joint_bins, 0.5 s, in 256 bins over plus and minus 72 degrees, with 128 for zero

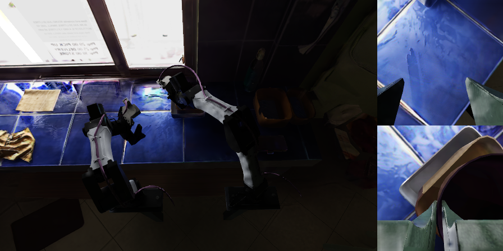R joints 38 121 100 -29 2 -17, 435 63 112, 53 36 -77, 74 -64 21, 6. L joints 23 72 52 -49 51 64, 272 245 154, 51 -63 -58, -77 -64 1, 85. Camera -175 18 983, 48 0 -88, -2 -100 -1

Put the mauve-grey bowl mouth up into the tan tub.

128 128 128 128 128 128 0 128 128 128 128 128 128 247
